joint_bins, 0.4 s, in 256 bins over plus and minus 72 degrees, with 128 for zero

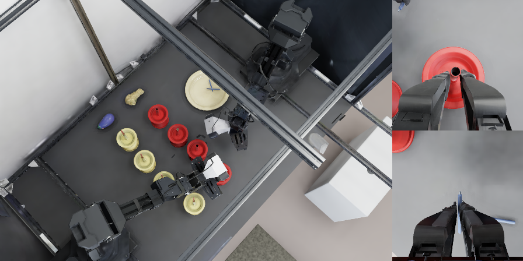R joints 13 2 37 8 41 45, -95 -138 69, -13 16 -98, 78 -60 -20, 3. L joints -17 10 28 -1 10 1, -135 -2 106, -19 -64 -74, -96 28 0, 10. Camera -250 230 1462, 20 -20 -96, -72 -69 0

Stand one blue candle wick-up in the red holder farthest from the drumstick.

137 123 146 125 59 101 0 128 128 128 128 128 128 0
